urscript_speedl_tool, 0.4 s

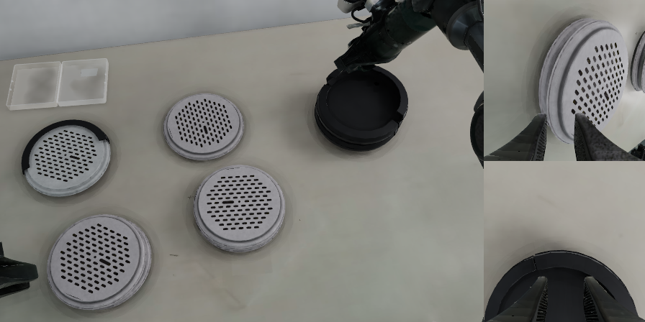R 200 590 552, -26 90 34, 83 3 55, 29. L -313 643 186, 64 71 28, 65 -70 29, 23. Camera 709, 0 86 51, 100 0 0

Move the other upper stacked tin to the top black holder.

speedl(in_tool([-0.065, 0.077, -0.035, -0.02, 0.05, 0.04]), a=5) # right
rq_move(174) # right
speedl(in_tool([0.000, 0.000, 0.000, 0.00, 0.00, 0.00]), a=5) # left
rq_move(196) # left
